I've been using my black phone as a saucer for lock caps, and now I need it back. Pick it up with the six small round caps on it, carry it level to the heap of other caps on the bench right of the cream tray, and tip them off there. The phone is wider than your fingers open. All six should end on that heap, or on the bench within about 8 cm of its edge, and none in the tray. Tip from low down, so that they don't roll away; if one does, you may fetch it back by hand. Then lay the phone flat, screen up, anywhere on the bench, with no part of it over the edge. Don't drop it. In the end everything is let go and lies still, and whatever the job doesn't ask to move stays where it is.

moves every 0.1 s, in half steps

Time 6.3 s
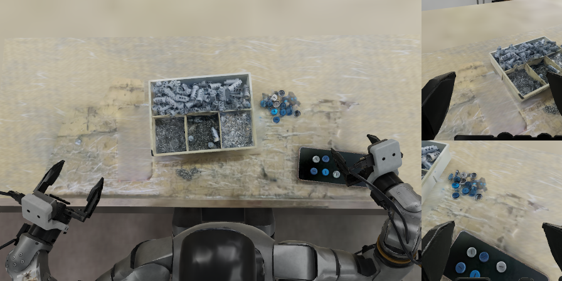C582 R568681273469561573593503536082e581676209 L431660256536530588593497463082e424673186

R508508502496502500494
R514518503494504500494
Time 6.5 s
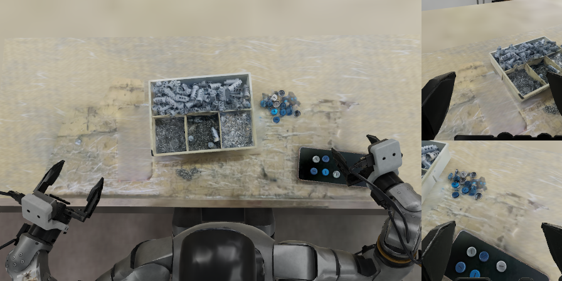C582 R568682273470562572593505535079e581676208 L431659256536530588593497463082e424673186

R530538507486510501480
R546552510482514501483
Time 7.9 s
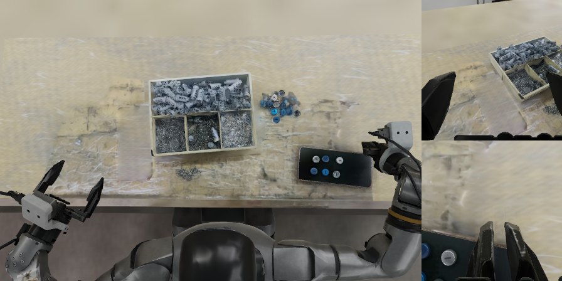C582 R588708276483586548598518504011e581669216 L431659256536530588593497463082e424673186

R508512498488508501500
R508510502488510501500
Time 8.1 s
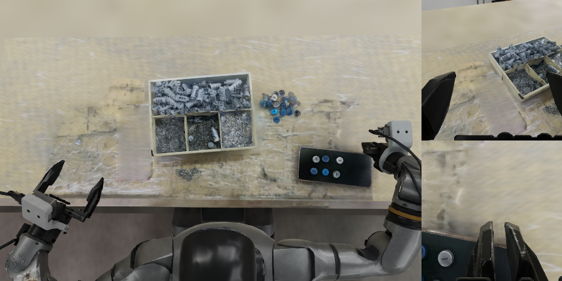C582 R588709276483587546598519501011e581669217 L431659256536530588593497463082e424673186

R508508500488508501500
R508510496488508501490e499482514
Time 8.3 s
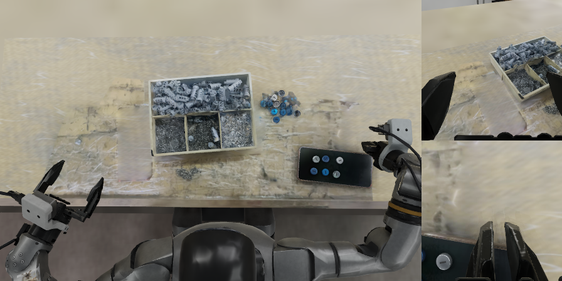C582 R589710276484589543598519498007e581669219 L431659256536530588593497463082e424673186

R508508498490506498490
R504502502
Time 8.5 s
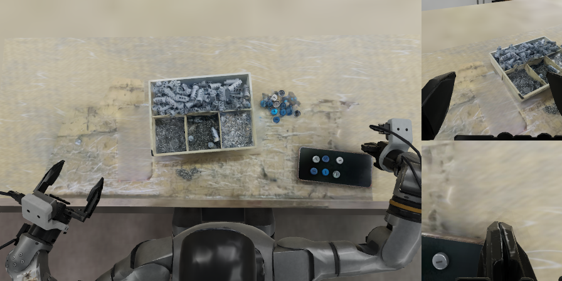C582 R589711276485590540598519495000e581667220 L431659256536530588593497463082e424673186

hold
R502496502
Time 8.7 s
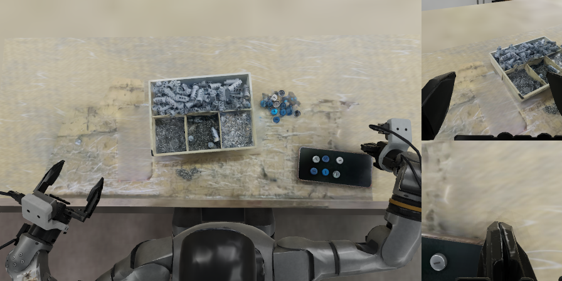C582 R590712275485591539598519495000e581667220 L431659256536530588593497463082e424673186

R500492504
R500490504
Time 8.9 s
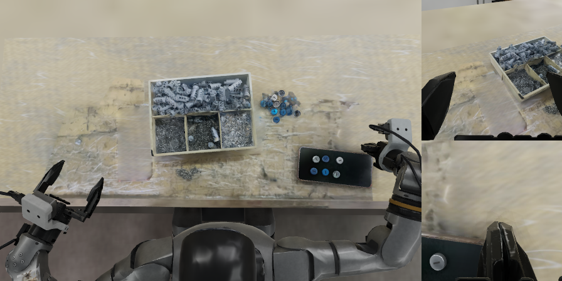C582 R590712275485591539598519494000e581667220 L431659256536530588593497463082e424673186

R500492504
R500494504
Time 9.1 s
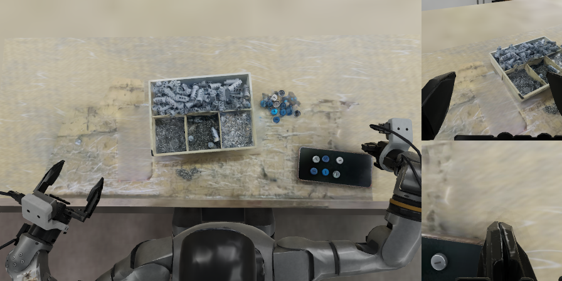C582 R590711276485590540598519495000e581667220 L431659256536530588593497463082e424673186

R500496502
hold
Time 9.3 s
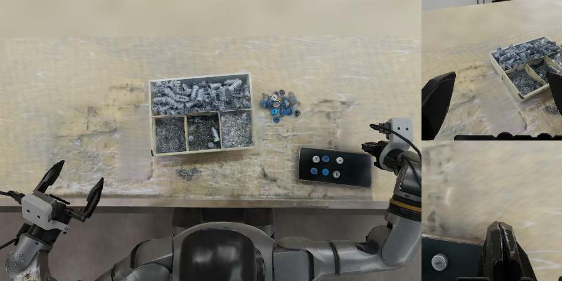C582 R590711276485590540598518495000e581667220 L431659256536530588593497463082e424673186

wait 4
R500506500
R500512500
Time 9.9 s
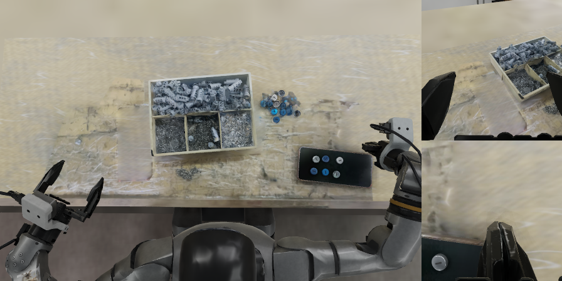C582 R590711276485590540598518495000e581667220 L431659256536530588593497463082e424673186

R498514500
R498518500
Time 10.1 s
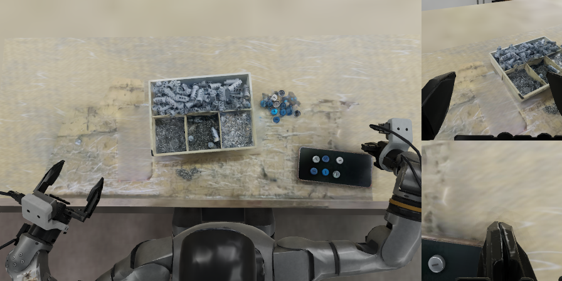C582 R590712276486590540598518494000e581668220 L431659256536530588593497463082e424673186

R498518500
R498518500
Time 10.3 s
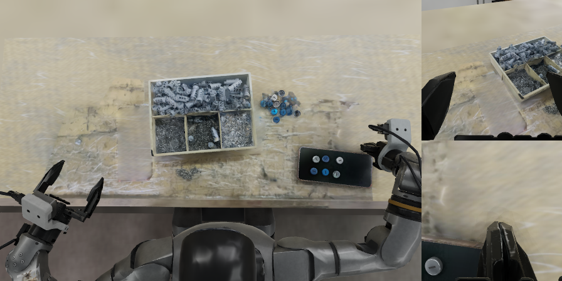C582 R590713276485590540598518494000e581668220 L431659256536530588593497463082e424673186

R498514502
R498514502
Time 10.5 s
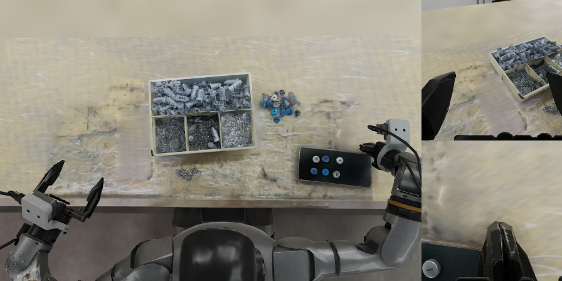C582 R590714276485590540598519494000e581669220 L431659256536530588593497463082e424673186

R498516500
R498516500
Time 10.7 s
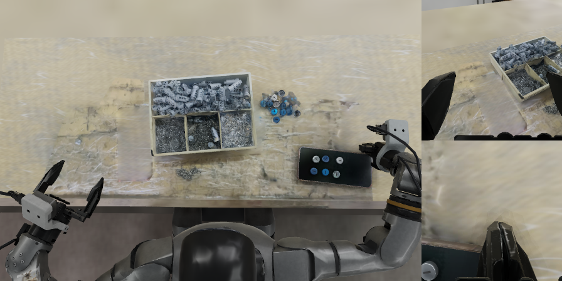C582 R590715276485590541598519495000e581670220 L431659256536530588593497463082e424673186

R498514502
R498518498
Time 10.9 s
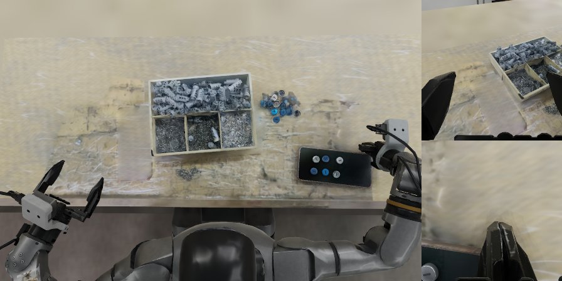C582 R590715277485590542598519495000e581670220 L431659256536530588593497463082e424673186

R500500500500500500500
R500500500
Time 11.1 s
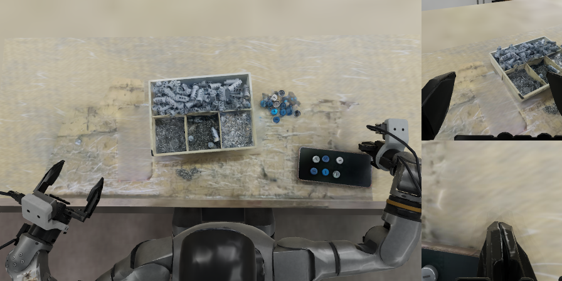C582 R590715277485590542598519495000e581670220 L431659256536530588593497463082e424673186

hold
hold
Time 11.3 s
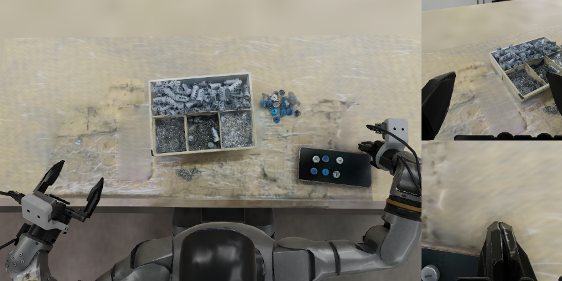C582 R589715277485590542598519495000e581670220 L431659256536530588593497463082e424673186

R502504498
hold
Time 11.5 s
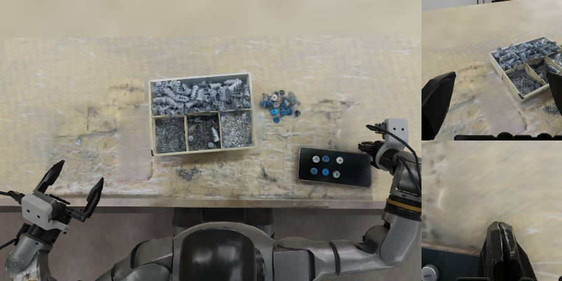C582 R590715277485590541598518495000e581670220 L431659256536530588593497463082e424673186

hold
hold
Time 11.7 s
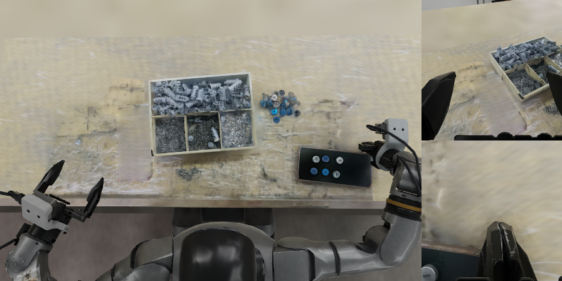C582 R590715277485590541598518495000e581670220 L431659256536530588593497463082e424673186

hold
R498500496
R498500492
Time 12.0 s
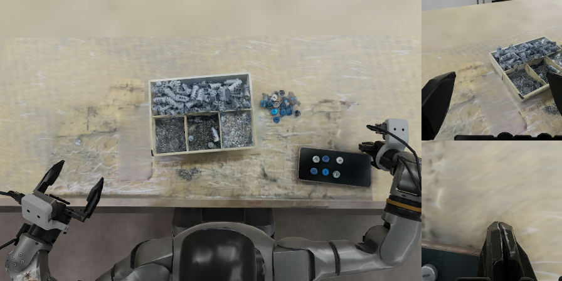C582 R590715276485590541598518495000e581670220 L431659256536530588593497463082e424673186

R495500480
R493500470500498500500
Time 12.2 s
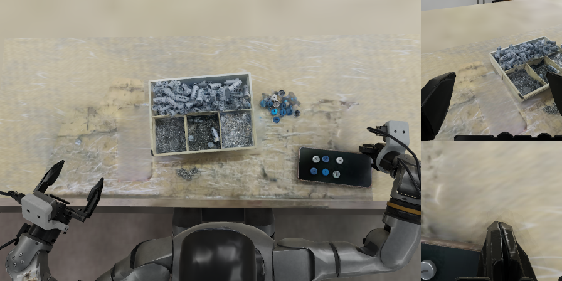C582 R590715275486590542598518495000e581670218 L431659256536530588593497463082e424673186

R494498456498494500500
R494498448496492502500
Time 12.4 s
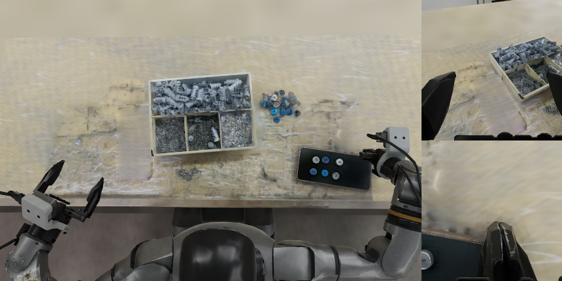C582 R590715271486590541599517497000e581669214 L431659256536530588593497463082e424673186

R493498442492490502500
R491498440492490502500
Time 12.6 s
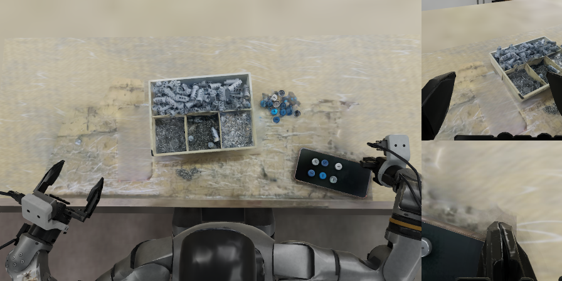C582 R590715266484591539598518499000e581668210 L431659256536530588593497463082e424673186

R493498438492488500500
R491498438494488500500
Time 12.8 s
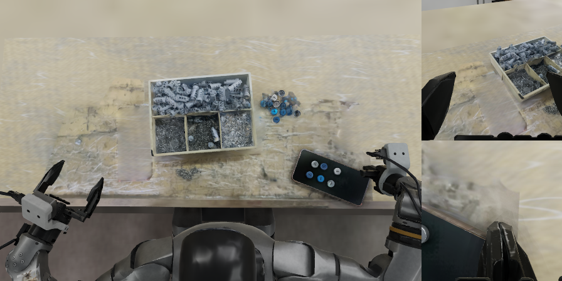C582 R590715260483592536598518502000e581667206 L431659256536530588593497463082e424673186

R487498439494490500500
R485496441494488498500
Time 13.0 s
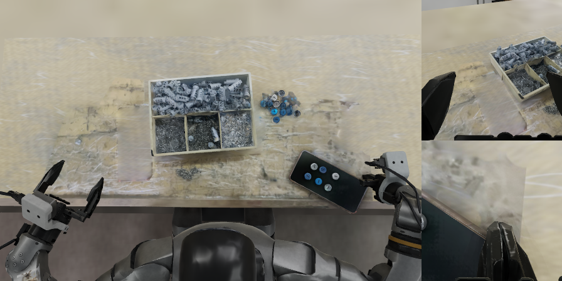C582 R589715255482592534598517505000e580667202 L431659256536530588593497463082e424673186

R483498445494490498500
R484496453494490498500
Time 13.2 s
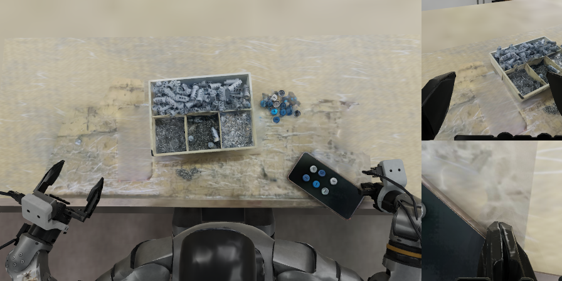C582 R587715250482593531598517508000e579667198 L431659256536530588593497463082e424673186

R491488472500490496500
R497482484504490492500
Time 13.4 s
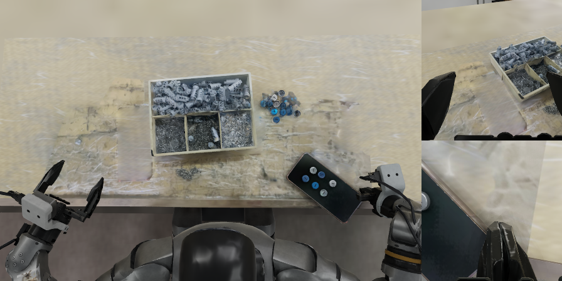C582 R586714247482594530598516510000e579666196 L431659256536530588593497463082e424673186

R506476496513490481514
R512472501517488473505
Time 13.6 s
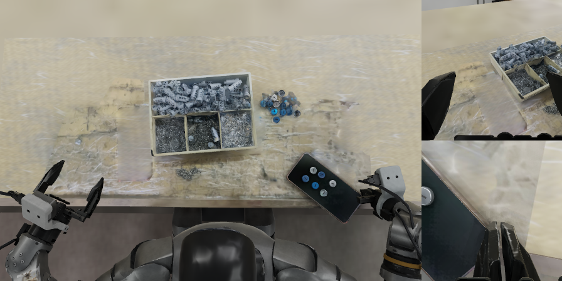C582 R587712247485593533598511514005e578666193 L431659256536530588593497463082e424673186

R516474499518486465500
R518480493516486461500
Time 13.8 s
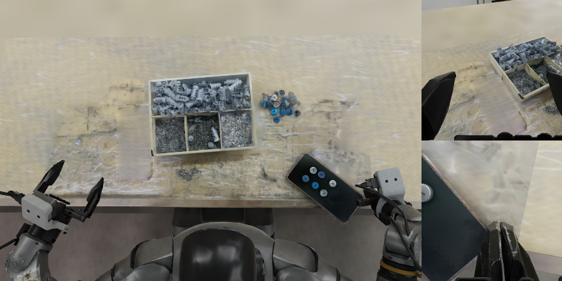C582 R588710247493592537598500518002e576667190 L431659256536530588593497463082e424673186

R517486487516486457505
R517490487516486455506
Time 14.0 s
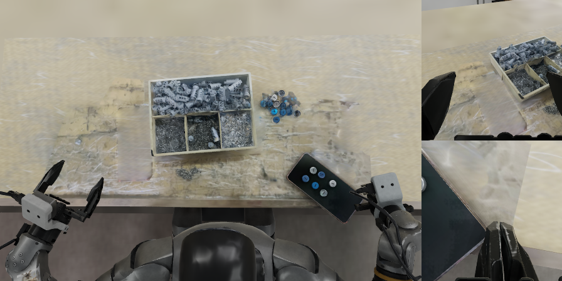C582 R589710245503591542597487521002e574668186 L431659256536530588593497463082e424673186

R517490485516486455506
R515490485514486455505
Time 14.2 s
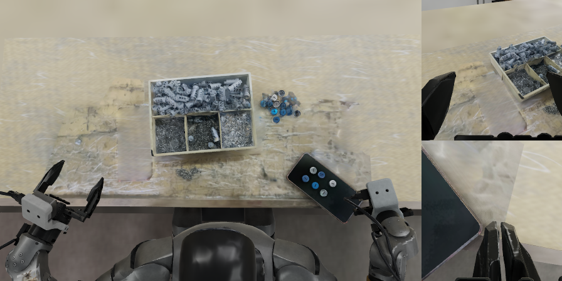C582 R591709244512588547594474524004e571669182 L431659256536530588593497463082e424673186

R515490485514486455505
R513492485514486455505
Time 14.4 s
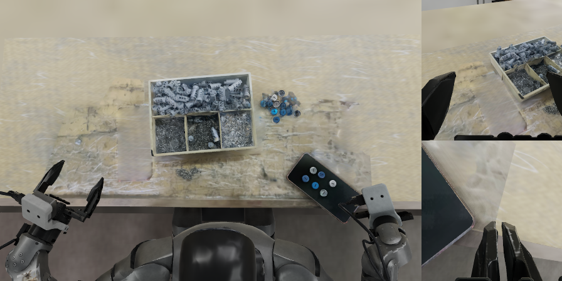C582 R592708243522583551589461525006e568670178 L431659256536530588593497463082e424673186

R511494485512486457500
R511492485512486457500
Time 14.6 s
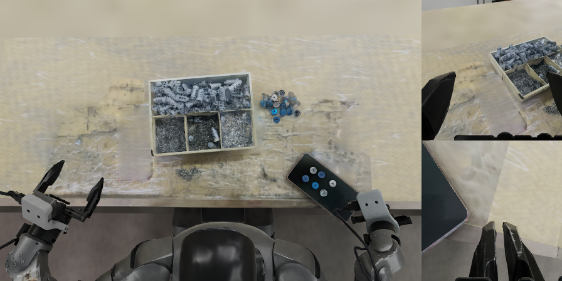C582 R593708242530577556582449526007e563671174 L431659256536530588593497463082e424673186

R511492483512486457500
R509494484512486457500
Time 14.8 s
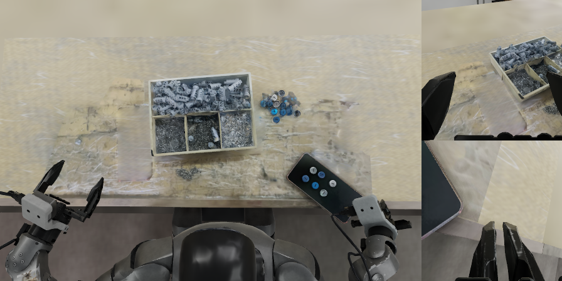C582 R595707240538570560574438525007e559672171 L431659256536530588593497463082e424673186

R507494484512486457505
R507494484512486457505
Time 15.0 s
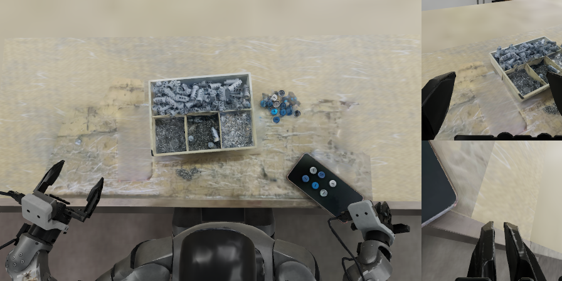C582 R596707239544562565565428525010e554673168 L431659256536530588593497463082e424673186

R509494482512486457500
R509496480510486458500e459496484
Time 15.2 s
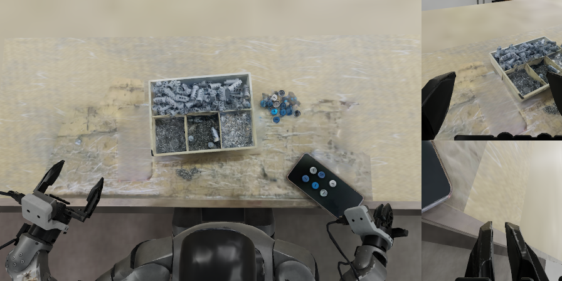C582 R597706238549552569554419523011e550673167 L431659256536530588593497463082e424673186

R503500480510484461505e463494488
R497502478508482466505
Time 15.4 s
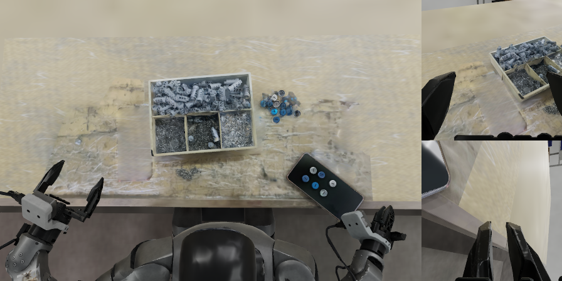C582 R598705237552543574542412522014e548673166 L431659256536530588593497463082e424673186

R485508473507474476509
R475514471505468482507
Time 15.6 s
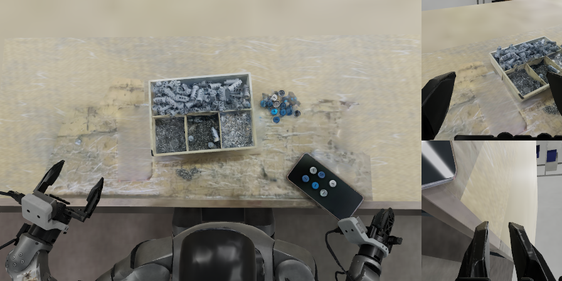C582 R597706235549537579533408523019e546673165 L431659256536530588593497463082e424673186

R465520468502462490512
R458524466500458494509
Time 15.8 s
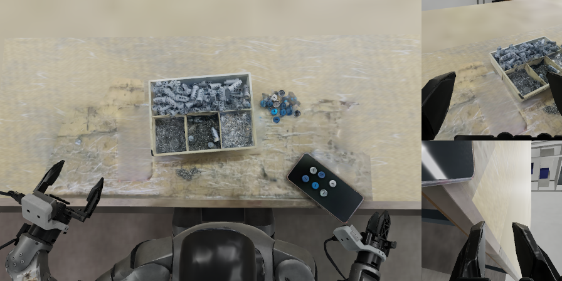C582 R594708234540534585526407525027e546672165 L431659256536530588593497463082e424673186

R454524462498458496513
R452524462500456498509
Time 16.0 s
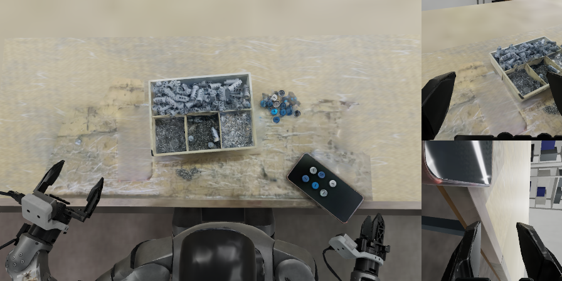C582 R591710231529533590521406528035e547672165 L431659256536530588593497463082e424673186

R454522462504460498510
R456520464506462496507
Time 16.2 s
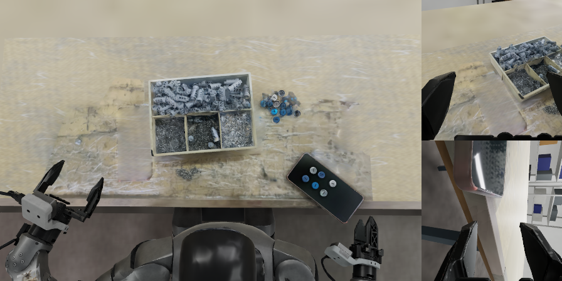C582 R586712229517531594516405528040e549673166 L431659256536530588593497463082e424673186

R461514468514468493506
R465510470518470493500
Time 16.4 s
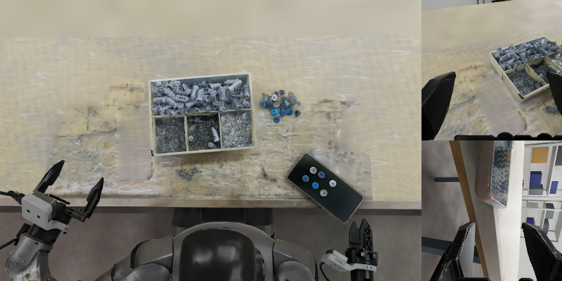C582 R583713228507525597510403524044e550675167 L431659256536530588593497463082e424673186

R479506475514482495500
R481506475514486495500
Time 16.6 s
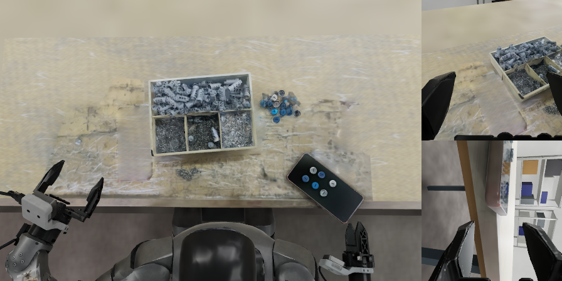C582 R581714226502520598507402519044e551678168 L431659256536530588593497463082e424673186

R481502479516488495500
R479504479518488495500
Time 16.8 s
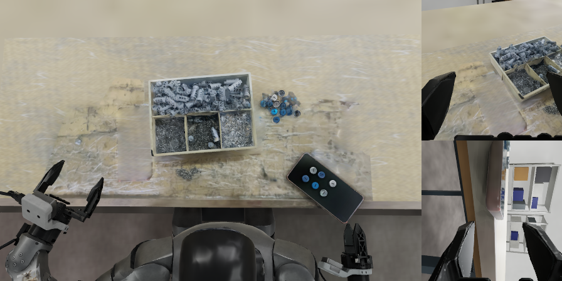C582 R579714226497513599504401513044e551680169 L431659256536530588593497463082e424673186

R485504481510492498500
R489504482508494498500
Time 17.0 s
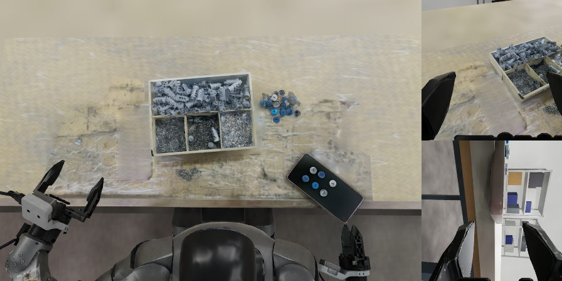C582 R578714225494509599503400509044e551681169 L431659256536530588593497463082e424673186

R487502483510492498500
R485502485514490497500
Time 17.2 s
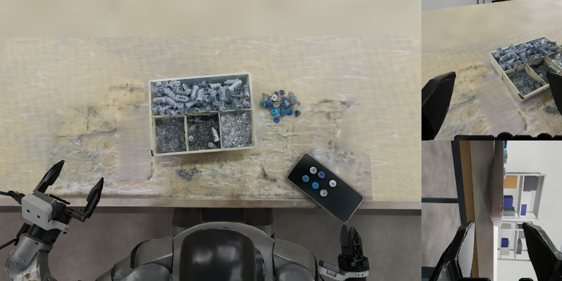C582 R577714224491505599502400505044e552682170 L431659256536530588593497463082e424673186

R487502485508494498500
R489502486506496498500
